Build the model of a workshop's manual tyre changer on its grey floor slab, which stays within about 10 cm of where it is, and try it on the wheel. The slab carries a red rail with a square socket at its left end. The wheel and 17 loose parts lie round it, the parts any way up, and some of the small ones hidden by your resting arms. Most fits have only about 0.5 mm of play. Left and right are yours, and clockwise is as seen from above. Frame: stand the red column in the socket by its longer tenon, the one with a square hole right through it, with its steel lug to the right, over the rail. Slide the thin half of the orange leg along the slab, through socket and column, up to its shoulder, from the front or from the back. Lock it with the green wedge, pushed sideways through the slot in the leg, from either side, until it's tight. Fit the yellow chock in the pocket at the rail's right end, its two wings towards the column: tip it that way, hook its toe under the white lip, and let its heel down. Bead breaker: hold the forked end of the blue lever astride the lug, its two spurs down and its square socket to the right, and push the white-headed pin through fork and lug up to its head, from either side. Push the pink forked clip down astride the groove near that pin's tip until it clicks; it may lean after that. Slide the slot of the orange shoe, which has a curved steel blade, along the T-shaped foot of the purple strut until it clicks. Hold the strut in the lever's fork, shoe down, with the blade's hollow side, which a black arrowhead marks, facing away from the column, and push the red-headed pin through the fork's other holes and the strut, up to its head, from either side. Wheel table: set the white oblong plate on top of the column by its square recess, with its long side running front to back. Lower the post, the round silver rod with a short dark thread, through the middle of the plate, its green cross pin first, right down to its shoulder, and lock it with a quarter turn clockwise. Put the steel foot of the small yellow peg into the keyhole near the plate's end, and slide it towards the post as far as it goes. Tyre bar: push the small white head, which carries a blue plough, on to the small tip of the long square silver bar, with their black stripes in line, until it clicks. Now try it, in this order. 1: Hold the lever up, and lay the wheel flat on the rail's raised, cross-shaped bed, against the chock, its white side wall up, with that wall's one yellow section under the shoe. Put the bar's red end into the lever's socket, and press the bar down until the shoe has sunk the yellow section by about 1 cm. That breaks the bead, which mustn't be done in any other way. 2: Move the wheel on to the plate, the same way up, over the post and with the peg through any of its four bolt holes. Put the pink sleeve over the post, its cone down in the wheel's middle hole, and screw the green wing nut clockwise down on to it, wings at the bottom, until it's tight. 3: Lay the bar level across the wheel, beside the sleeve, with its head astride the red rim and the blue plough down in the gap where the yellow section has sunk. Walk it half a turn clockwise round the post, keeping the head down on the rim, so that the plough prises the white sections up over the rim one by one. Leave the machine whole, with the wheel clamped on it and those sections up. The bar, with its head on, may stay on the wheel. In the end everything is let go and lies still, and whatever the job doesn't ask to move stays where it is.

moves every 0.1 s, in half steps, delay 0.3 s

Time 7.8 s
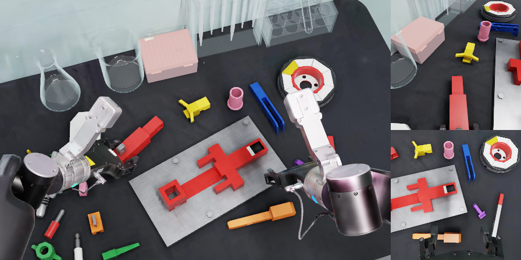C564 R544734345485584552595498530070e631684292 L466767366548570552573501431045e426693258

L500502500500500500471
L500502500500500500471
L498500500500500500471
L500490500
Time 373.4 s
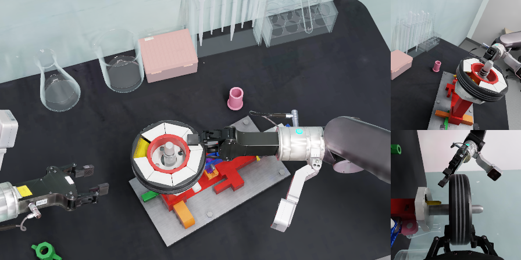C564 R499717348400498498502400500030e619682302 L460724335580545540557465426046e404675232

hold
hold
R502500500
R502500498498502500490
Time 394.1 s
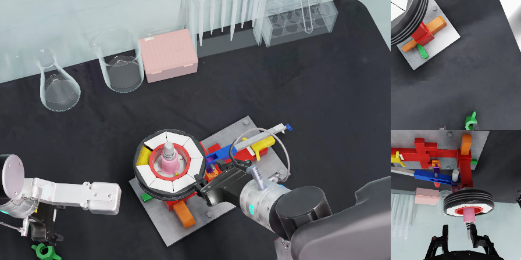C564 R514708331456575550422496437035e616633302 L440743320507600506488506401046e406660246

R599524583484470499500e560556452 L476552478501526531500
R573532598484472499500e508530500 L487556485499512514500
R544526569490486498500 L490536490499504506500e507492516
R522522552493488496500 L497514495e505480513
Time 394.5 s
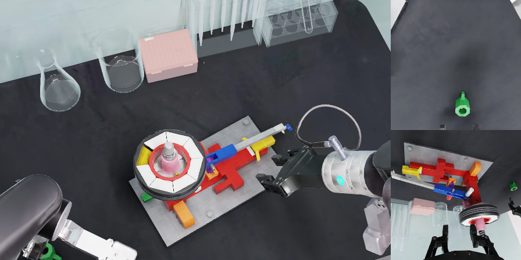C564 R535710338446580527442488419035e639640288 L433753315478597510462501408046e407657249

R505522550490478498500 L495496505
R505516542494488499500 L497496503
R504506519
hold
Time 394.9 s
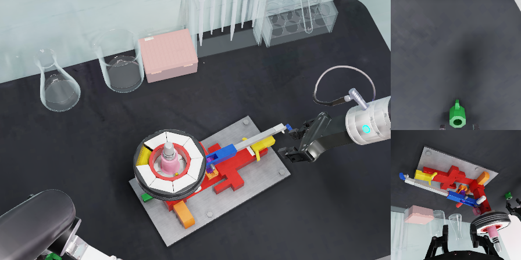C564 R541715350444582512455482413035e638642290 L432758314476597510460500409046e408656251

hold
hold
hold
hold
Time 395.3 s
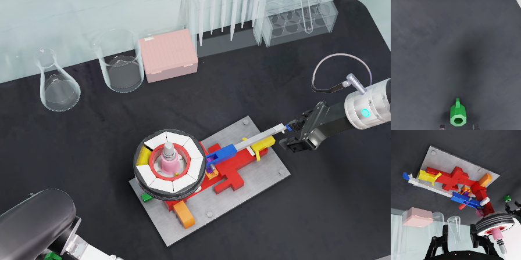C564 R541716352444582512455482413035e635642293 L432757314476597510460500408046e408656251

hold
L495520503
L489540504
L490540498
L494526499
L498518502
L498520502e507496514
L498514500500502500460e506492511
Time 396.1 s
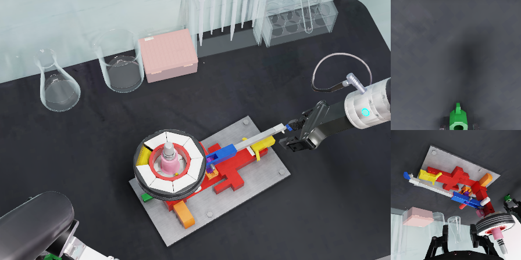C564 R541716352444582512455482413035e635642293 L430763315476597510460500408046e409658252

L498502502500502502460
L500498502500502502468
L502500500500502500472
L500500500500500500472
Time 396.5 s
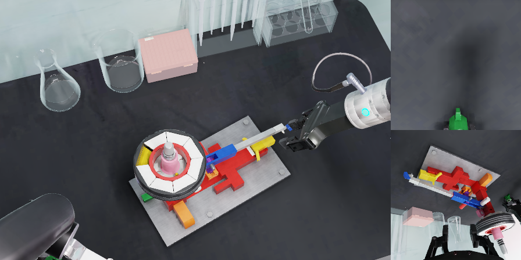C564 R541716352444582512455482413035e635642293 L430766315476597511460500408029e409658254

L500500500500500500472
L500490500
L500480500
L500448502
L502422502
L503446507
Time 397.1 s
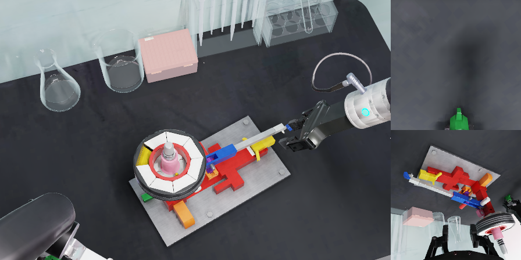C564 R541716352444582512455482413035e635642293 L430765315476596510460500409029e409657253

L501482506
Le502490502
Le502492502
hold
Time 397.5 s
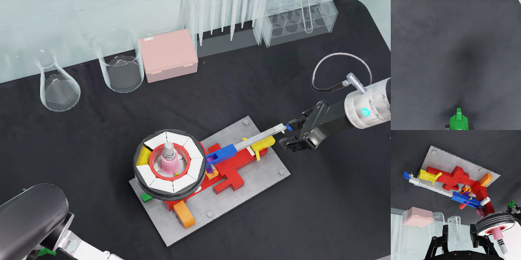C564 R541716352444582512455482413035e635642293 L430755315476596511459500409029e408652251

hold
hold
hold
L513474505
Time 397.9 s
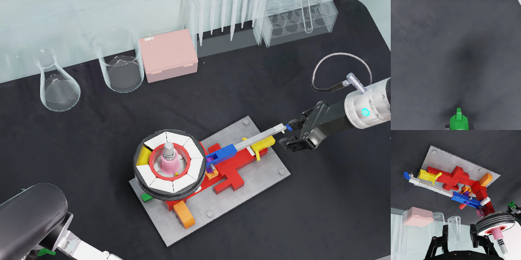C564 R541716352444582512455482413035e635642293 L430755315476596511459500409029e408651251

L525450509
L549420527502512500490
L566404537502520500490e525436528
L579398544504524501490e535424536
L572398544503524503490
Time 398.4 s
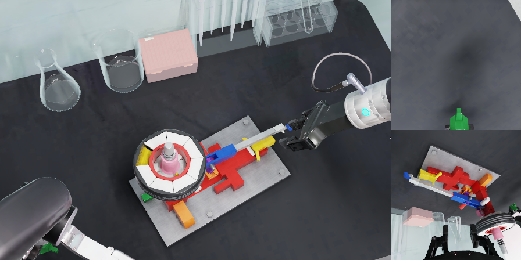C564 R541716352444582512455482413035e635642293 L434746316476597510457498410029e410647253

L577404541502526502490
L582406544504526501490
L586408545504526501490e560426534
L586410545502526500490e569418531
